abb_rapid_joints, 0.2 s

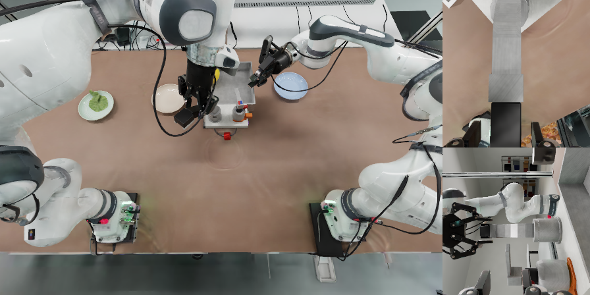R joints -38 70 80 -101 21 108 -16, 434 -99 352, -66 75 0, 3 2 -100, 32. L joints -87 10 34 -87 -10 73 -13, 264 109 419, -30 25 -92, -63 -77 -1, 50. Camera -54 20 937, 35 1 -94, -1 -100 -1
T_ROB_R: MoveAbsJ [-38.3,70.4,79.6,-101.2,21.4,108.4,-15.7], vmax, fine, tool0;
T_ROB_R: g_MoveTo 32.2;
T_ROB_L: MoveAbsJ [-86.7,9.8,34.3,-86.7,-10.4,72.8,-12.8], vmax, fine, tool0;
T_ROB_L: g_MoveTo 50.3;

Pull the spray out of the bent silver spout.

T_ROB_R: g_MoveTo 32.4;
T_ROB_L: g_MoveTo 10.0;
